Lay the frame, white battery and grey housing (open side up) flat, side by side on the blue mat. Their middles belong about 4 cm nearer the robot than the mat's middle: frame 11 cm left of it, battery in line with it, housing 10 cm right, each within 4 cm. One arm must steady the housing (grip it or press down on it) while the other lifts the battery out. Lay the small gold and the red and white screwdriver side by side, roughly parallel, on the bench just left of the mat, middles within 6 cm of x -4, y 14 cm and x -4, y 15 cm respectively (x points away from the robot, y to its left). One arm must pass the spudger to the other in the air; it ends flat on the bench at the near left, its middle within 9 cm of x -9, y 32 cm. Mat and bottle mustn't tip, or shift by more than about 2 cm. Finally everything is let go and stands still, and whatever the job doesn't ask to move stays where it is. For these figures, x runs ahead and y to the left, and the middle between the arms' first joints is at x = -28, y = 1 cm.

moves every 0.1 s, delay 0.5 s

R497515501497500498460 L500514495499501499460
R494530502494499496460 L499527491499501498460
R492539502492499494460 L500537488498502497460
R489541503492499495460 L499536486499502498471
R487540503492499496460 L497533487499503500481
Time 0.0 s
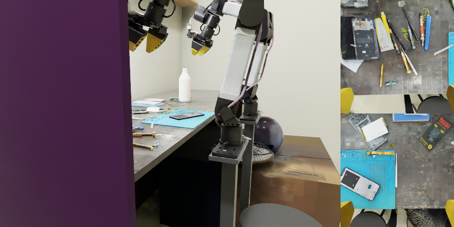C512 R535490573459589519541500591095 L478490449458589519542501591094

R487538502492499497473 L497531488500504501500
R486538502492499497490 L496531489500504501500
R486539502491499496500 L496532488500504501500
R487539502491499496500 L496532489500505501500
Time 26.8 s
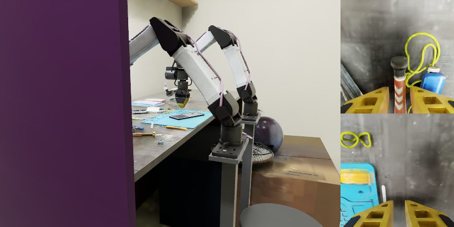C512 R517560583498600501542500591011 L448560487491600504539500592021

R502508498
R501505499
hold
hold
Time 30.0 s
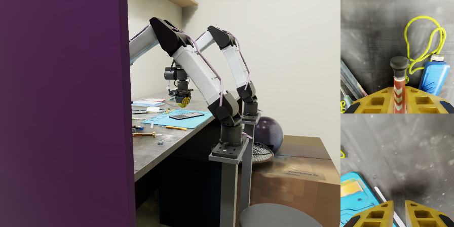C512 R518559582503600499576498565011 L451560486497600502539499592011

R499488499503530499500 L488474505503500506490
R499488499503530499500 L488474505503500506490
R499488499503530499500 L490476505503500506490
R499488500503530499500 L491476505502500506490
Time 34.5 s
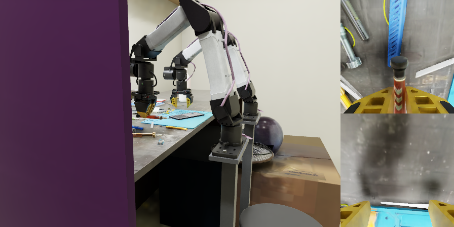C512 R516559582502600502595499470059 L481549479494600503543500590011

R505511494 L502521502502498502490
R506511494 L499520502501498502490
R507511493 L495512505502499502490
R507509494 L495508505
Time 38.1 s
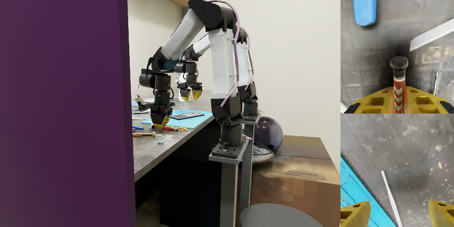C512 R529550584500600504577498564059 L491560477493600505544499590011

R501504492497495500500
R501504493497497500500
R502504494497498500500
R502505494497498500500
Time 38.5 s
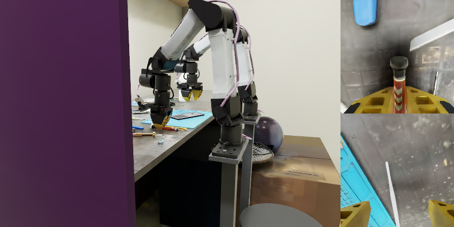C512 R530550581501600503570498572059 L491560477493600505544499590011

R502504495
R501502497
hold
hold
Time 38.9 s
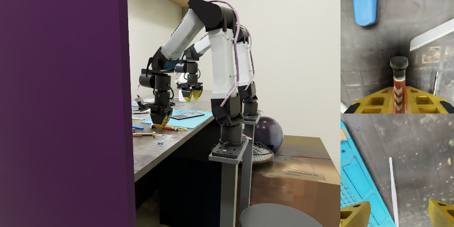C512 R530550580500600502567498575059 L491560477493600505544499590011

hold
hold
R500500501500501500460 L500499500500500500519
R500500501500501500460 L500500500500500500519
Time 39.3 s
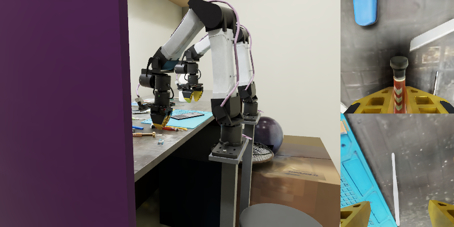C512 R531551578501600500565500576059 L491560477493600505544499590011

R500500501500501500479 L500500500500500500515
hold
hold
hold
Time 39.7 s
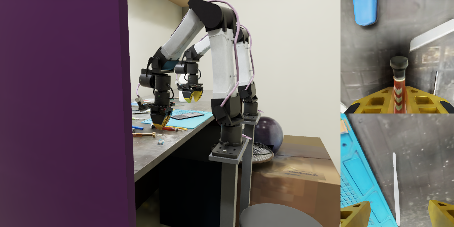C512 R531551578500600499565500576050 L491560477493600505544499590012

R499502500 L500489500
R498504500500500500500 L500479501
R497506500 L503466505504504502500
R496508501500499500500 L508456509507508503500
R497509500 L511461507507509503500
R496512500 L514465511509513504500
R496514499500498498500 L518470514511516505500
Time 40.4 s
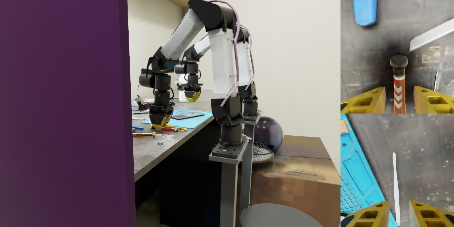C512 R531551578500600499565500576020 L491559478493600504544499590028

R496517499 L521472517513519506500
R496520499499498498500 L523473518514520508500
R497521499499499497500 L521477518515521509500
R497520499 L520479521515521510500
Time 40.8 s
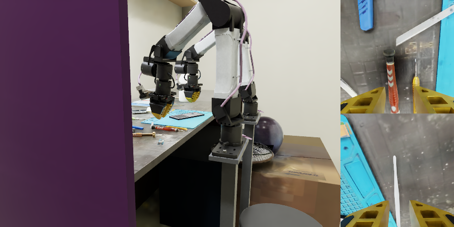C512 R530551579499600500565500576020 L492548481489599512549495587028

R498519499 L518479522516521512500
R499518499 L517478524517520514500
R500518499 L516477525517520515500
R499518499 L514477525517518516500
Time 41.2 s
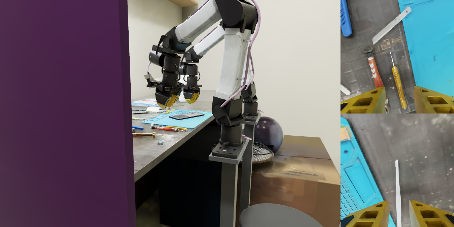C512 R529554579499600501565500576020 L499540486486595526565489575028

R499516499 L508481520513514512500
R499515499 L507483518512512512500
R500514499 L506484517511510511500
R500514498 L507485515511510511500
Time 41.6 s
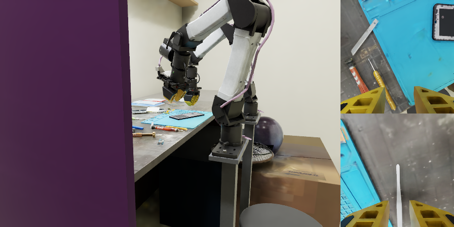C512 R529556579499600501564500577020 L505534491482589542580488559028

R501514498 L505484514511509511500
R501514498 L502485512510507510500
R501513498 L502486511509506509500
R501513498 L502487511508506509500
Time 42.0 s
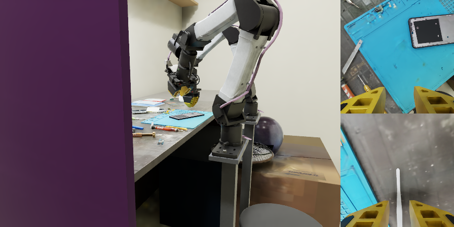C512 R528558579499600501564500577020 L509531495480583552587490548028

R501513498 L503487511508505509500
R501513498499499497500 L502487510508505509500
R501513498499499497500 L500488507507504508500
R501512498499499497500 L497490505506502507500
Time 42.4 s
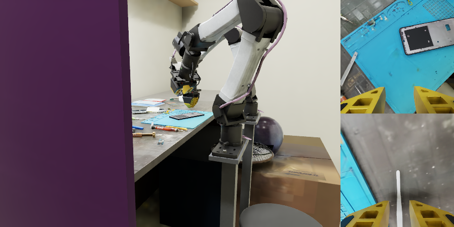C512 R528559579498600501564500577020 L511528499479578559591494540028

R501512498499499497500 L497491504505501505500
R501511498499499497500 L497493504505501504500
R502510498 L498493504505501504500
R501505499 L498493503504501504500
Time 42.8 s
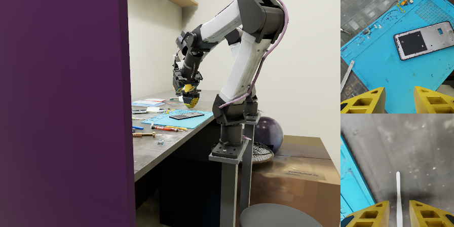C512 R528559579498600501564500577020 L513527501479575563593496535028

L498493503504501504500
L498494502503500503500
L499497501
hold
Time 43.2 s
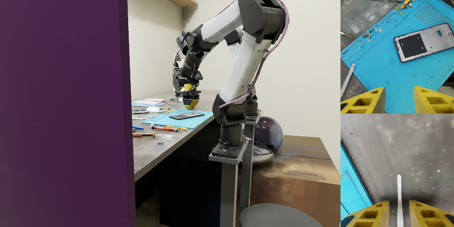C512 R528561579500600500564500577020 L513527501478574564594497535028

hold
hold
hold
hold
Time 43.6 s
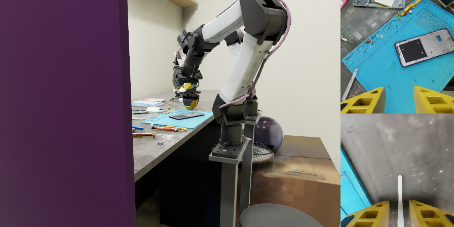C512 R528562578500600500564500577020 L512525502476570567594499534028

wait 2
R500502500500500500480
R501502500500500500480
R501502499499500500493
R501502499
R502502499
R502502499
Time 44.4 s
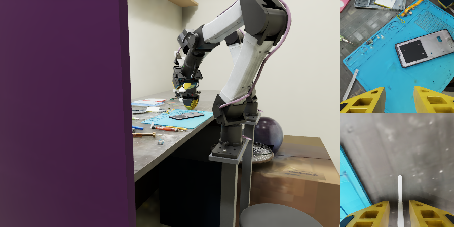C512 R528562578500600500564500577013 L512525502476570567594499534028

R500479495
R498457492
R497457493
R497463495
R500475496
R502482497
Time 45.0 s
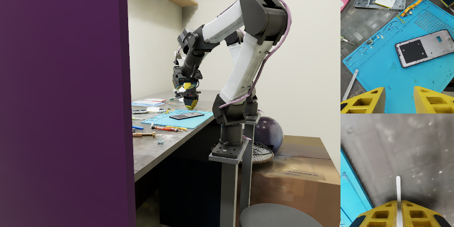C512 R528562579500600500564500577004 L512525502476570567594499534028

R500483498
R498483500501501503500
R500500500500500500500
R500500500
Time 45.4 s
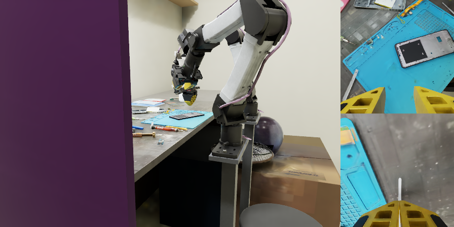C512 R528555577503600500563499578000 L512525502476570567594499534028

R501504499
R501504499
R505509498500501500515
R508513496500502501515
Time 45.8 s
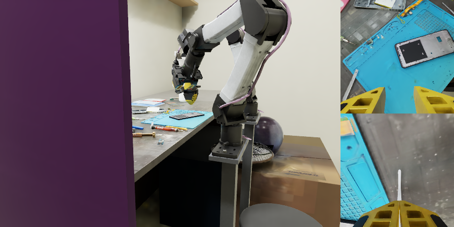C512 R528553577502600499563499578000 L512525502476570567594499534028

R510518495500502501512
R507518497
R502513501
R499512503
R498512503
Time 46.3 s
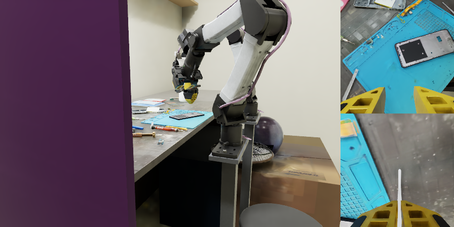C512 R529554576503600499563499577008 L512525502476570567594499534028

R499511503
R501513502
R502515501
R503514501
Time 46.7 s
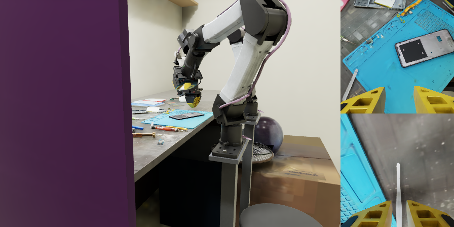C512 R531558575503600499564499577014 L512525502476570567594499534028

R502515501
R502516501
R503516500
R504515499498501498500
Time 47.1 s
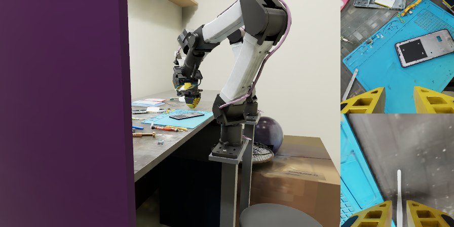C512 R531559575501600500564499577014 L512525502476570567594499534028

R505514499498501497500
R505514499498501497500
R505513499498501497500
R505512500
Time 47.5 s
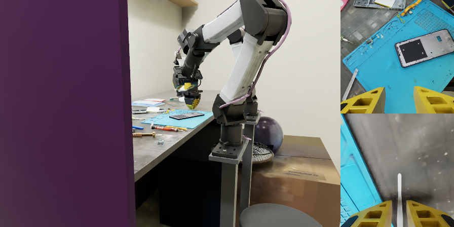C512 R530560575500600501564500577014 L512525502476570567594499534028

R504511499
R503507499
R503507499
R503507499
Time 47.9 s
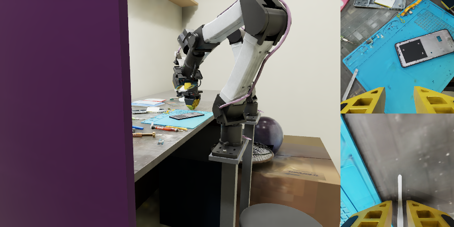C512 R530561575500600500564500577014 L512525502476570567594499534028

R503507499
R503507499
R503507499
R503507499
R503507499
R503507499
R503507499
R503507499499500499485
R503507499499500499485
R503507498
R504507498
R504507498
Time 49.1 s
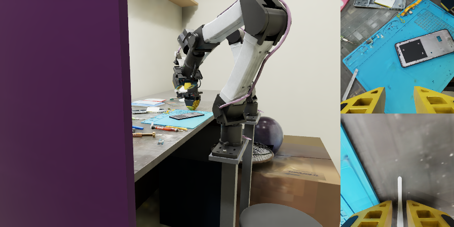C512 R530562575501600500564500577014 L512525502476570567594499534028

R504504498
R504501498
R504496497
R502491498
R501483496
R500476495
R497470496
R495466497
R495471497
R497476497
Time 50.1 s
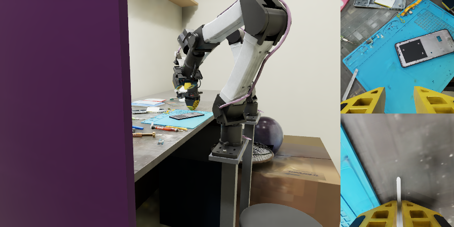C512 R531562575502600499564500577005 L512525502476570567594499534028

R497482498
R497484499
R496484500502499503496
R495484500502499503496
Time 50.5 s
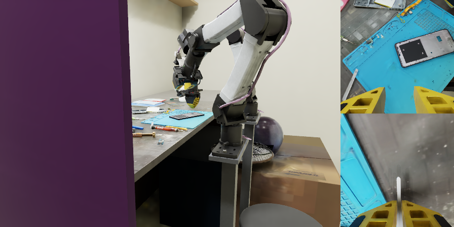C512 R531558574504600498565499576005 L512525502476570567594499534028

R495486501502499503496
R496490500
R499497500
hold
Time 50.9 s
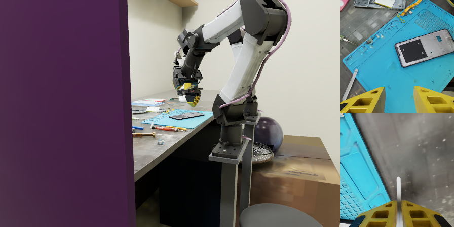C512 R531556574504600497565499576005 L512525502476570567594499534028

hold
hold
hold
R492497488500505500496
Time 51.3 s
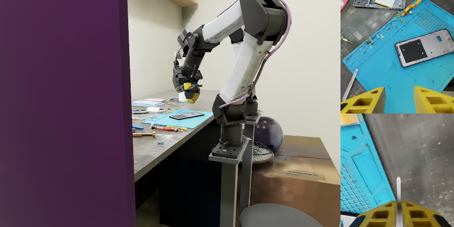C512 R530552574502600499564500576005 L512525502476570567594499534028

R484494476500509500496
R478491467500511500496
R477490465500514500496
R479490466500517499496
R481492467499518499496
R481494467499519498496
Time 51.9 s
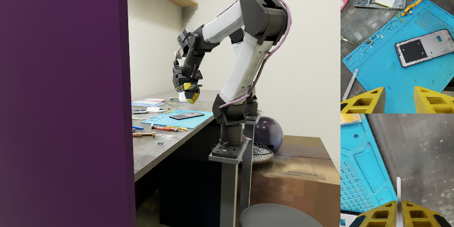C512 R528552571502600499566500575005 L512525502476570567594499534028

R482496466499519497496
R482499467499519496496
R482500466499519496496
R482500467499519496496
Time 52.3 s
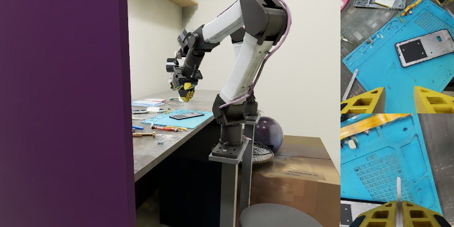C512 R519547558499600500573501569005 L512525502476570567594499534028

R483500470499518496496
R489502480499514495496
R493504484500513495496
R495506486500511495496
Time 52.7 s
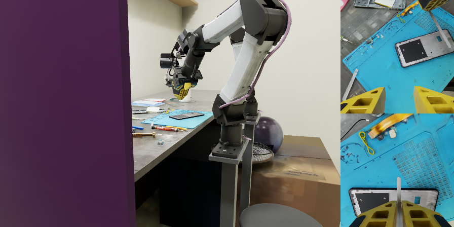C512 R511543546497600499582502557005 L512525502476570567594499534028

R494506486500510495496
R494506488500508496496
R495507491500507496496
R497507493501506496496
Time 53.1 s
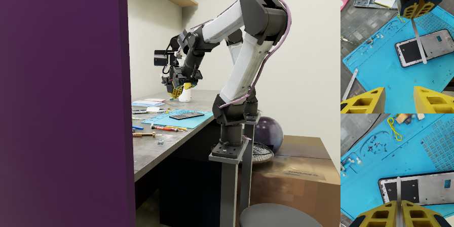C512 R505540538497600499588503548005 L512525502476570567594499534028

R497508493501505496496
R497508494501504496496
R497508494501504496496
R497508495501504496496
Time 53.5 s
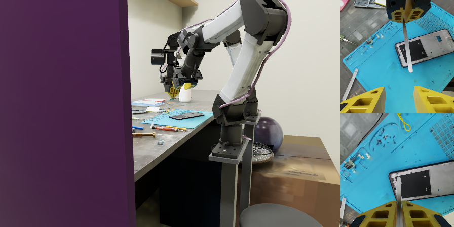C512 R503539533497600498592503540005 L512525502476570567594499534028

R499509498501503496496
R501510500501502496496
R502511502501501496496
R501511502501501496496
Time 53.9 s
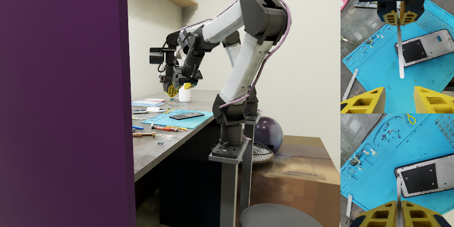C512 R501538530497600498593503536005 L512525502476570567594499534028

R501511502501501496496
R501511502501501496496
R501509502501500497496
R501505502
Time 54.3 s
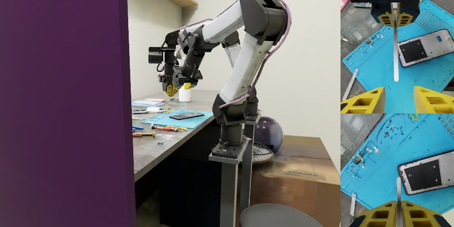C512 R500538529498600498594503535005 L512525502476570567594499534028

hold
hold
hold
L498508504
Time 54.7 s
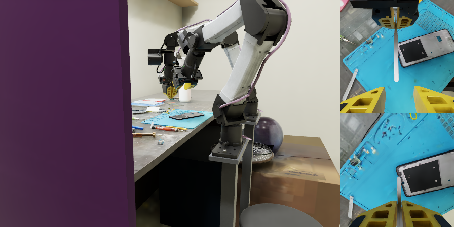C512 R501540529500600498594501534005 L512525502476570567594499534028

L497515507
L494523513
L493525517
L492519518
L492512518503500501500
L493507518504499502500
L494507516503499501500
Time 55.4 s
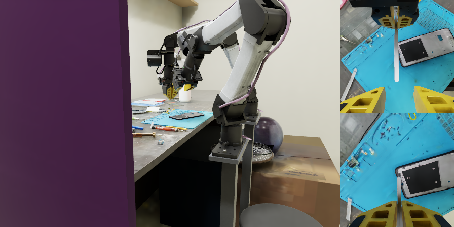C512 R501540529501600499594500534005 L512529502477571566594499534028

L495507514
L495505510
L496504509
L496504509
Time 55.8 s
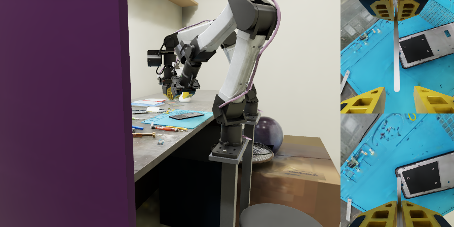C512 R501540529501600499594500534005 L511535506477572565594499534028

L496506510
L496507510
L497505508
L498502506
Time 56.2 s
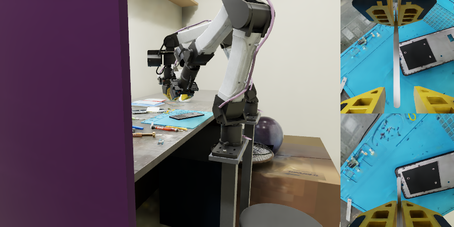C512 R501540529501600499594500534005 L510537509477572565594499534028

L498500505
L499501504
L499502503
L499502503
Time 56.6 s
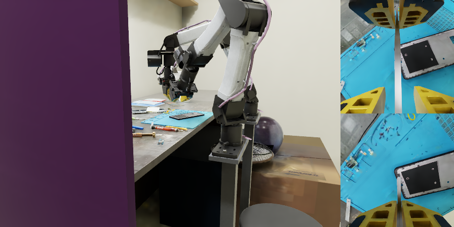C512 R501541529501600499594499534005 L509539510477572565594499534028

L499502502
L499502501
hold
hold
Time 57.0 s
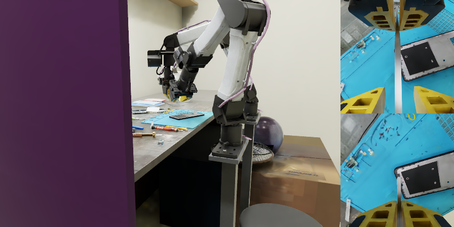C512 R501541529501600499594499534005 L509539511476571566594499534028

hold
hold
L500501499500500500472
L500501500500500500472
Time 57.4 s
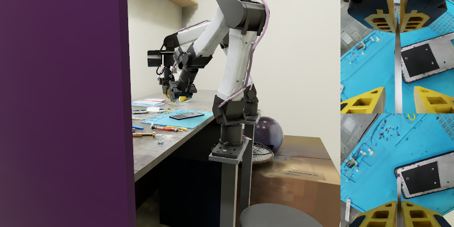C512 R501541529501600499594499534005 L508539512476571566594499535028

L500500500500500500490
L500500500500500500495
L500500500500500500495
L500500500500500500495
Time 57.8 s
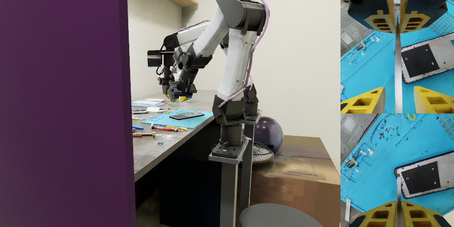C512 R501541529501600499594499534005 L508539512476571567594499535019

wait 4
R499499500500501500540
R499498500500501500540
R500498500500501500540
R499497499500500500540
R501492502500497500540 L503500493
R502487504500494500526 L505500486
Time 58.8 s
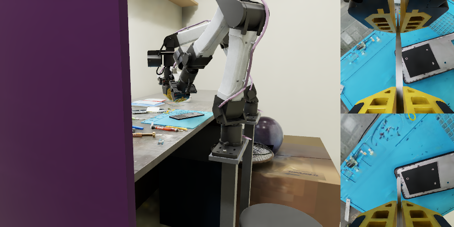C512 R501541530501600499594499535017 L508539512476571567594499535006

R504488504500486500509 L507499473
R506489503500479501500 L507494466501499501495
R507492503500475501500 L503495458500498500495
R509493503500475501500 L501499455499497499495
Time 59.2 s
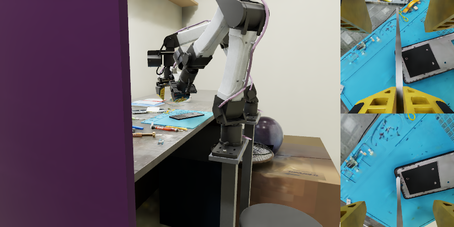C512 R501541530501600499594499534085 L508540511476571566594499535006

R508494503500478501500 L501504461497498499495
R508496503500478501500 L501506461496498498495
R507496503500478502500 L499507459496498498495
R505496502500480502500 L498506462497498498495
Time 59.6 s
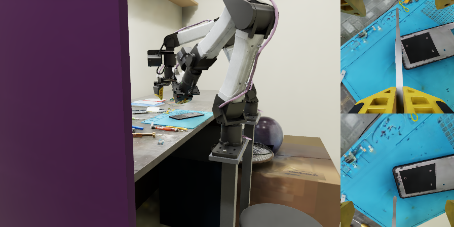C512 R502540530502600499588499548093 L510539502474570567593500537006

R504495502499479503500 L498507462497498498495
R503496502499478504500 L498508462497499497495
R504496503500480503500 L499508465497499497495
R503496502500479503500 L500507465497500497495
